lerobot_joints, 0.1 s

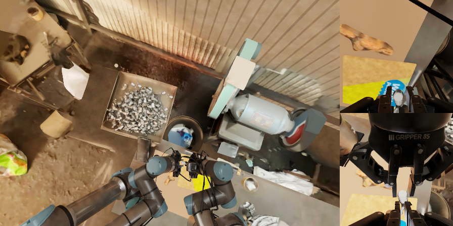R joints -49 -75 -140 -44 112 -246, 293 24 125, -10 39 -91, 95 31 3, 11. L joints 52 -122 153 -141 -102 28, 284 60 115, 15 -38 -91, 93 37 0, 27. Camera 301 143 1234, 20 7 -98, 38 -92 1
{"right_j1.pos": -49.3, "right_j2.pos": -74.9, "right_j3.pos": -139.9, "right_j4.pos": -44.2, "right_j5.pos": 111.5, "right_j6.pos": -245.8, "right_grip.pos": 12, "left_j1.pos": 52.5, "left_j2.pos": -122.3, "left_j3.pos": 152.6, "left_j4.pos": -141.2, "left_j5.pos": -101.7, "left_j6.pos": 28.4, "left_grip.pos": 30}

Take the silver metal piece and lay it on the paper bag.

{"right_j1.pos": -49.3, "right_j2.pos": -75.0, "right_j3.pos": -140.3, "right_j4.pos": -43.7, "right_j5.pos": 111.6, "right_j6.pos": -245.9, "right_grip.pos": 0, "left_j1.pos": 61.5, "left_j2.pos": -123.0, "left_j3.pos": 149.8, "left_j4.pos": -135.6, "left_j5.pos": -104.7, "left_j6.pos": 39.2, "left_grip.pos": 38}
